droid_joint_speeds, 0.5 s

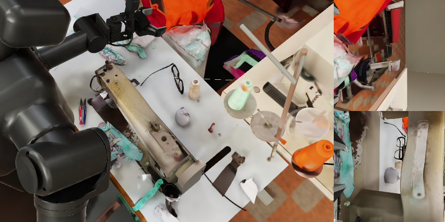R joints 36 -28 60 -90 2 -32 -64, 93 -81 75, 93 1 -36, 1 -100 0, 52. L joints 0 9 -4 -89 9 12 -5, 569 225 150, 95 -16 -26, -16 -99 3, 107. Camera 48 -454 1085, 27 33 -90, 78 -63 0

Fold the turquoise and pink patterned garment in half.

[-0.02, 0.03, 0.00, 0.09, -0.02, -0.03, 0.01, 0.61, 0.00, 0.00, 0.00, 0.00, 0.00, 0.00, 0.00, 0.00]
